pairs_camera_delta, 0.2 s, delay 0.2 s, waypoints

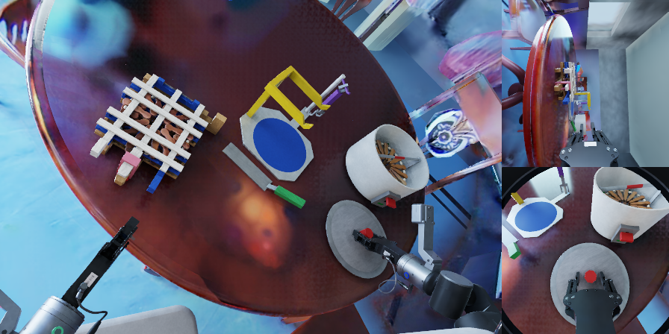R 301 180 929, -37 -26 89, 88 19 43, 50. L -195 99 573, 41 -67 62, 46 -44 -77, 18. Camera 697, 46 -44 -77

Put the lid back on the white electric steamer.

R: position x=+1 y=-2 z=+1 rotation rx=+0.2 ry=+0.0 rz=+0.7 grip=-4 | L: position x=+1 y=+1 z=-1 rotation rx=+0.4 ry=-0.4 rz=+0.5 grip=+1
